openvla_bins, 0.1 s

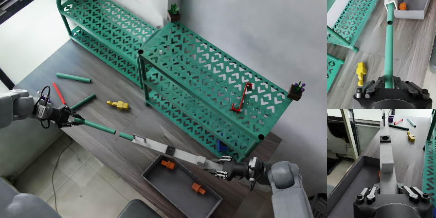R 172 223 1182, -75 3 67, 34 -85 41, 34. L -335 51 1240, 57 23 79, -29 96 -7, 18. Camera 1320, 0 -43 -90

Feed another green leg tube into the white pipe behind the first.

128 128 128 128 128 128 0 137 131 128 128 127 130 0
